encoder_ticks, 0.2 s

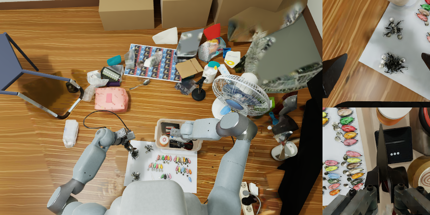R joints 27 66 -117 85 75 -24 -12, 422 -157 123, 1 11 -99, 97 -22 -1, 12. L joints 46 -53 4 -89 11 37 59, 446 136 160, 15 -41 -90, -94 -35 0, 100. Camera 41 -17 1574, 41 -2 -91, -6 -100 0
2352,2801,716,3014,2898,1775,1916,12,2569,1449,2089,1040,2171,2474,2719,100

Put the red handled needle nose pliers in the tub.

2357,2811,701,2968,2874,1799,1874,0,2594,1475,2063,1025,2159,2464,2720,101
